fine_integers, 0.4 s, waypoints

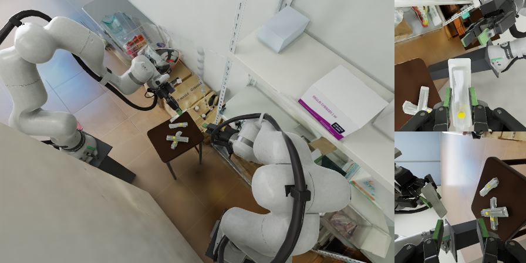R 378 -108 917, 16 91 -37, -2 -38 -93, 54. L 389 54 934, -28 -84 -47, -53 -27 80, 29. Camera -24 -264 1938, 33 17 -93, 46 -89 0
37772,-10827,91699,-19533,1249,-1396,5404,38943,5360,93391,19151,-7565,657,2949

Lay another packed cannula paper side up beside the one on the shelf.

34680,-3386,97940,-16749,427,-3427,5347,39014,5164,99910,16661,-4435,1066,43
